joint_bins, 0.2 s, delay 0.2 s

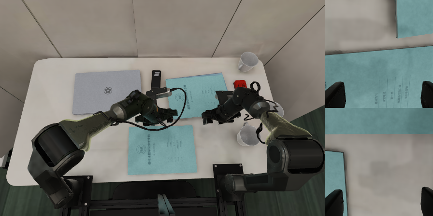R joints 1 91 -48 11 53 -11, 251 -264 89, -4 20 -98, 7 -98 -20, 67. L joints -49 111 -76 -17 45 -40, 250 -45 108, 4 -33 -94, 4 -94 33, 68. Camera -8 1 864, 38 -6 -92, -4 -100 5

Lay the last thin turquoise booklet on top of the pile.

177 122 147 126 110 181 170 122 109 166 133 112 124 172
